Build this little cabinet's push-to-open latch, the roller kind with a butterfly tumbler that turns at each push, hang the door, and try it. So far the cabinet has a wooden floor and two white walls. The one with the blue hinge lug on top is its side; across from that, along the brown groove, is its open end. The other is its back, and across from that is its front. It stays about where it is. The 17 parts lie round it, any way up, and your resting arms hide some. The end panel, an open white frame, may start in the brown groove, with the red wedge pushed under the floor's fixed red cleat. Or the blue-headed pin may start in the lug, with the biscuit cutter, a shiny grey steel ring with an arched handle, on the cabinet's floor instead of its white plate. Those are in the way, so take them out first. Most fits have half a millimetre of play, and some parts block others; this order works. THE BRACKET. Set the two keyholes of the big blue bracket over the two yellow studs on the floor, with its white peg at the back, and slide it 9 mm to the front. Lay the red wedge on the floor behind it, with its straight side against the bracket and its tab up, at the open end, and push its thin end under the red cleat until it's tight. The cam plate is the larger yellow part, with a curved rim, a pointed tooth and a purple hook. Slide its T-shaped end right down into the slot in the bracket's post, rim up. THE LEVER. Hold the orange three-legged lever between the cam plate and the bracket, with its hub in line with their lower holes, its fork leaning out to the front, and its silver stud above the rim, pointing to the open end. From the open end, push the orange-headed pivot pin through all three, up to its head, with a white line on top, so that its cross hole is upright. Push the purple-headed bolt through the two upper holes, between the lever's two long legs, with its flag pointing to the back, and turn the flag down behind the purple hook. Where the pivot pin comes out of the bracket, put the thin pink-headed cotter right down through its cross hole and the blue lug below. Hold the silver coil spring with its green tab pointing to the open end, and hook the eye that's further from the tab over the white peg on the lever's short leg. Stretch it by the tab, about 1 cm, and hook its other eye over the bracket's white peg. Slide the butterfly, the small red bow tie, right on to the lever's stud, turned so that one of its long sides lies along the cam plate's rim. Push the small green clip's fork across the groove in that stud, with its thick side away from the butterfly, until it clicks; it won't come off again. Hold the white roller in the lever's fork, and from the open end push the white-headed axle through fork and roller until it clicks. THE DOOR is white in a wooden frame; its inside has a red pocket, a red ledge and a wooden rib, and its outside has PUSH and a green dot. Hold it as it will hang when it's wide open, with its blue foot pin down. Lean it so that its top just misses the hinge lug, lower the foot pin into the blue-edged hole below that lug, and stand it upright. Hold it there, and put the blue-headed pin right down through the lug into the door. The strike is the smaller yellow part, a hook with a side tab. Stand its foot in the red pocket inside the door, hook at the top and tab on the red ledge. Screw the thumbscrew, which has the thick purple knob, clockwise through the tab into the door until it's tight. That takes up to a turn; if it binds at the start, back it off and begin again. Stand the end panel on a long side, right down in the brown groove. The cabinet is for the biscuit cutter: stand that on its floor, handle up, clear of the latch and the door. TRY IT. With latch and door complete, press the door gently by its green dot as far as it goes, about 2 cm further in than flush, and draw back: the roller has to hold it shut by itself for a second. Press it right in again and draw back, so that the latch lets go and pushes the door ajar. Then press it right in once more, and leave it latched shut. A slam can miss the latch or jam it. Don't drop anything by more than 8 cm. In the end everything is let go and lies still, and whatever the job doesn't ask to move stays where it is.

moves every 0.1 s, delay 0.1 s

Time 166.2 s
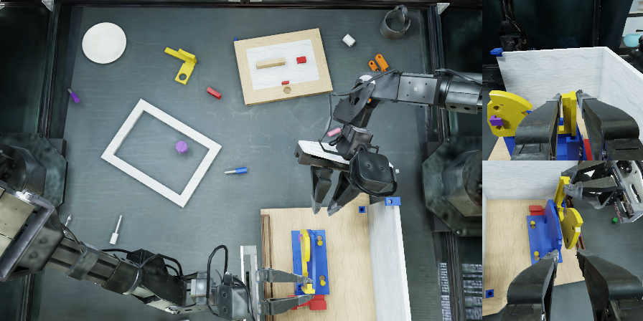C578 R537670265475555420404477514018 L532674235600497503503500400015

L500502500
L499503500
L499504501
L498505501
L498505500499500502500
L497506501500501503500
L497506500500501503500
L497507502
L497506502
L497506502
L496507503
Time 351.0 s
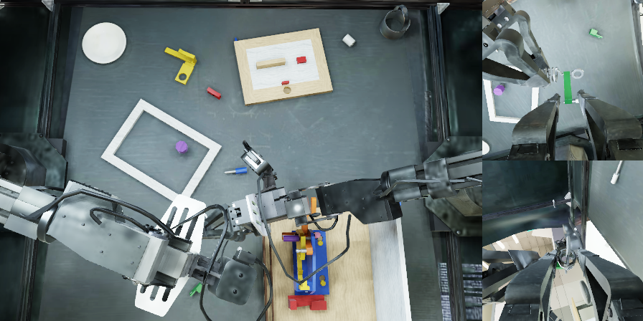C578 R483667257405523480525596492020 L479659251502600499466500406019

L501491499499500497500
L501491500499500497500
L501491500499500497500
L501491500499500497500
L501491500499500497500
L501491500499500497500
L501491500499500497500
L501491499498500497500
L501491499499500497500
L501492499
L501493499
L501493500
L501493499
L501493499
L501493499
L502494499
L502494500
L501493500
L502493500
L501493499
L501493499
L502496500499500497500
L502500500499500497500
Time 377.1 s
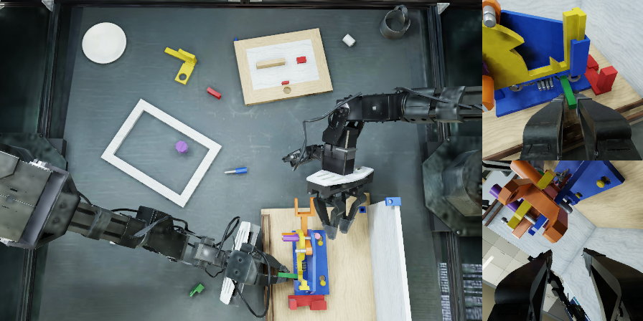C578 R546683256495546412574561528031 L525703238590533472471498404007

L500501502
L500501503
L500500502
L500500503
L500500503
L500500503
L500500503
L500500503
L500500502
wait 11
R501493497505490503500
R501485494510480505500
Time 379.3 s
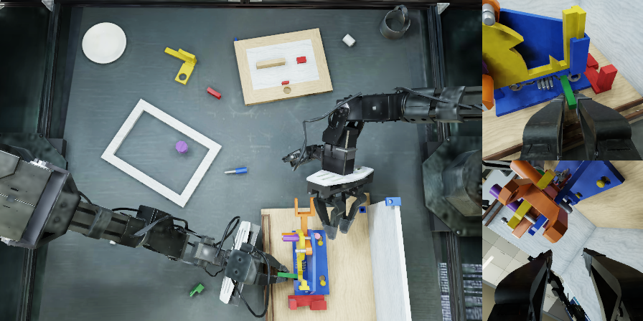C578 R546683256496547412574561529031 L525703238590533472471499404007

R499475490515470507500 L500499500499500502500
R498470489518465509500 L500498499499501503500
R498468489519463510500 L500496499499501503500
R498468491520462511500 L501493498498501503500
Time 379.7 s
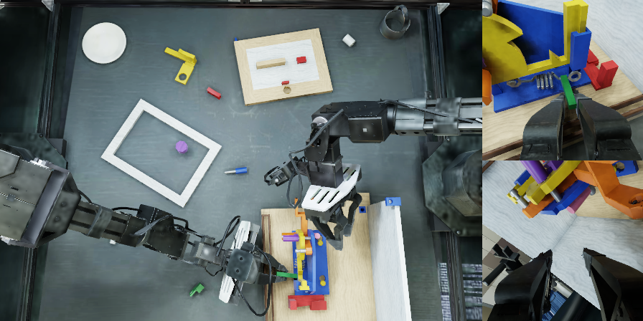C578 R547675252526564427548556567031 L524704238589536471470497405006

R497469491521463511500 L501492497498501503500
R496470492521463511500 L502490496498501502500
R495478491521464512500 L503490495
R494486491521465513500 L504490494
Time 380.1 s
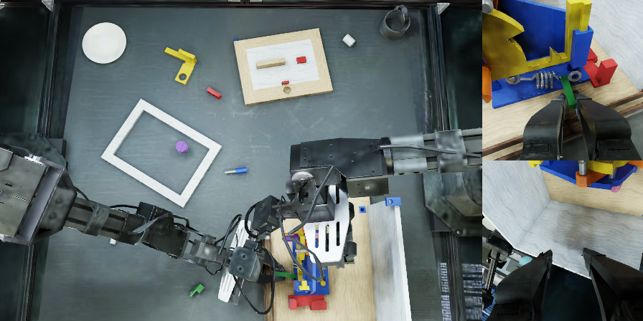C578 R547665249544582463504540592031 L523705238587540470470493405006

R493499490521466517500 L504490494
R493508489520466519500 L505490493
R492515490520467520500 L504490492
R490518489519467521500 L504490492
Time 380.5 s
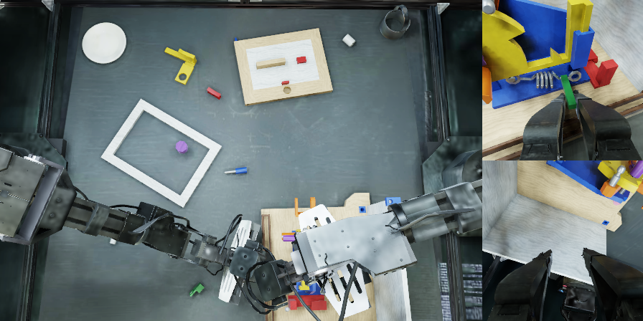C578 R546668245534594502458513590031 L524704238587540471471493405006

R490520489518467521500 L504490492
R491518489518467522500 L503491492
R492514491515471519500 L503491492
R493510492512475517500 L504490492
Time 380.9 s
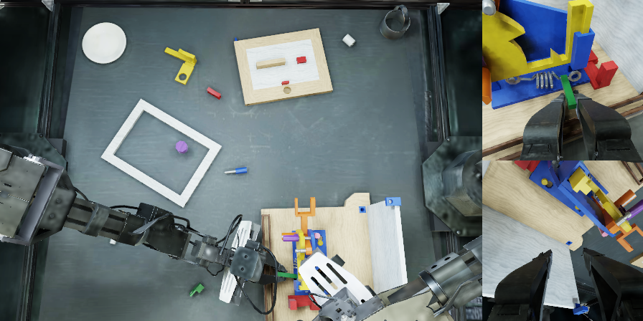C578 R545676241506595531426484565031 L524704238587540471471492404006

R494504496507485511500 L503491492
R495499499503494507500 L503491492
R496496501500499504500 L503491492
R497495501 L503491492
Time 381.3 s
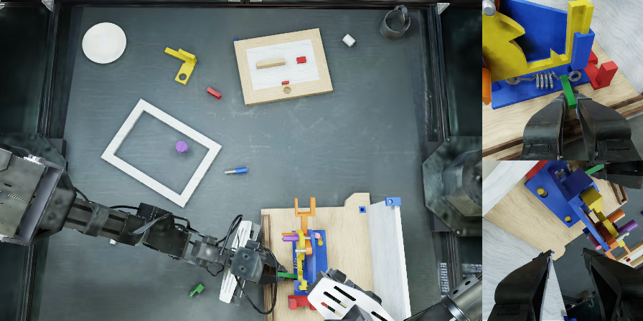C578 R544678240494593536420474554031 L524704238587540471471492404006

R497496501 L503490492
R497495501 L503490492
R497496501 L503491492
R497496501 L503490492
R497496500 L503490492
R497496501 L503491493
R497495501 L503491493
R497496500 L503490492
R497495501 L503490492
R497495501 L503491492
R497496501 L503492492
R497496500 L503490492
R497495501 L503491492
R497496501 L503491492
R497496500 L503490492
R497496501 L503491492
R497495501 L503491492
R497495501 L503491492
R497496501 L503491492
R497495501 L503491493
R497496501 L502492493
R497495501 L502492493
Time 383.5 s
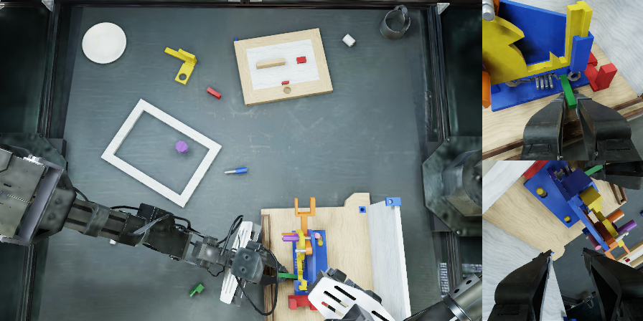C578 R544678240494593536420474554031 L524704238587540471471493404006

R497495501 L501493494
R497496501 L501494494
R497496501 L501493493500499498500
R497496501 L502491492501497496500
R497496501 L501491492501496496500
R497496501 L500493492501496496500
R497495501 L500494492501496496500
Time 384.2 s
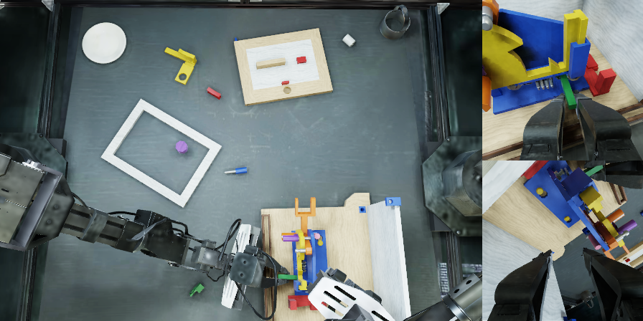C578 R544678240494593536420474554031 L525702237589537475475495403006

R497495501 L499496491501496496500
R498497501 L498498491501496497500
R498498501 L499498491501496496500
R498498501 L500499491500498497500
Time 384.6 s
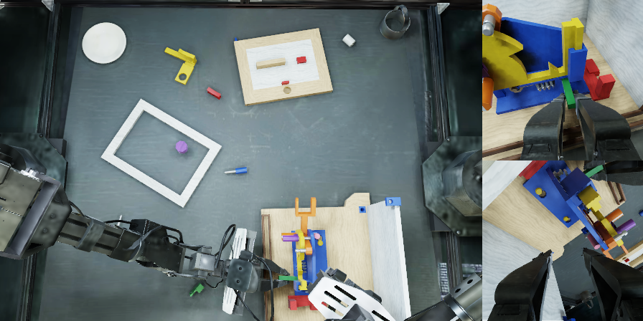C578 R544678240493593536420474553031 L525701237592534483482498402006

R498497500 L499500491
R498497501 L499499491
R498497500 L500499491
R498497501 L499500491
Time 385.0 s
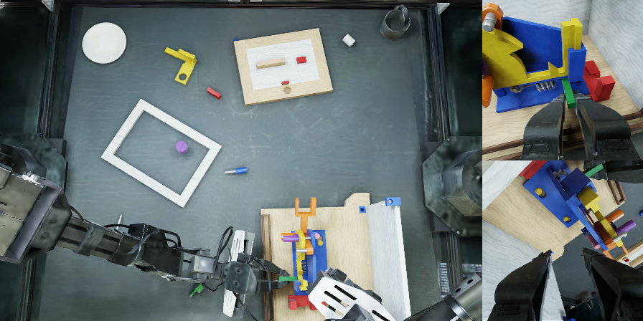C578 R544678240493593536420473554031 L525701236593533484484498401006

R497497501 L499500491
R498497500 L499500492
R498498501 L499500492
R498497501 L499500491
R498497501 L499500491
R498497500 L499500491
R498497500 L499500491
R498497501 L499500491
R498497500 L499500492
R498498501 L499500494
R498499501 L499500497
L499500497
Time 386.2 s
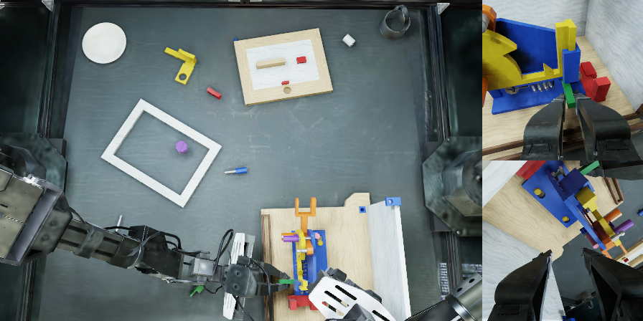C578 R543677240492593536420473554031 L525701235593532483483498402006

L499499497
L499501497
L499501497
L499500497
L499500497
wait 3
L500501499
L500502499
L500504499
L499505500
L499506501
L500506502
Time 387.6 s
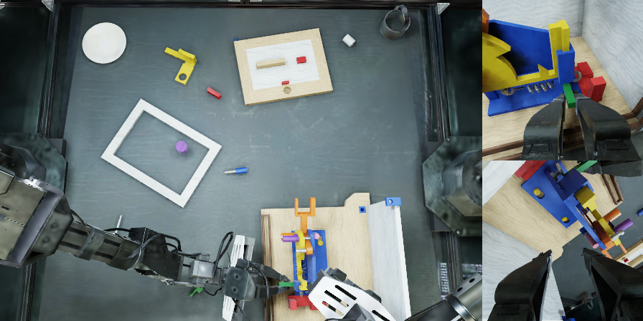C578 R543677240492593536420473554031 L525701234593531482482499402006

L499506502
L500505503
L500503503
L500504504
L500504504
L500504504
L500504504
L500504504
L500504504
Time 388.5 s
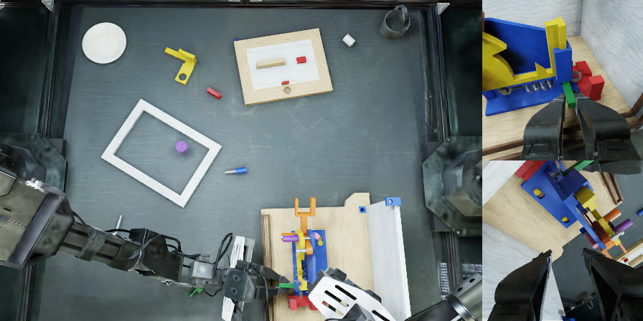C578 R543677240492593536420473554031 L525701234593531482481499402006

L500503504
L500503504
L500501504
L501500504
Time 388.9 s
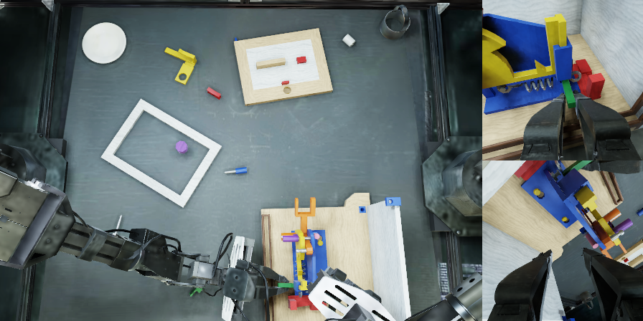C578 R543677240492593536420473554031 L524702234593532482482498402006

L501501503
L501500504
L500500503
L500500503
L501500504
L500501503
L500501503
L500500503
L501500504
L501500503
L501501503
L500500503
L501501504
L501501505
L502501506
L502501507
L502501507
L502502507
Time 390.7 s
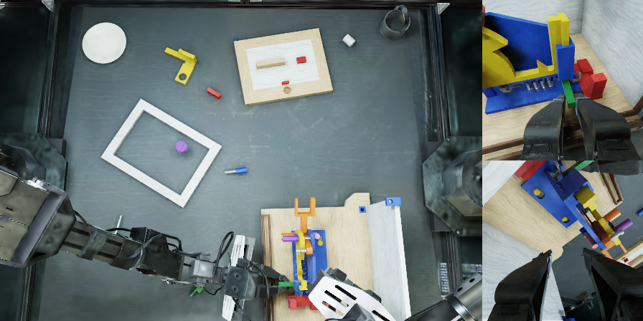C578 R543677240492593536420473554031 L525702234593532482481498402006

L501502506
L501502506
L501502506
L501501506
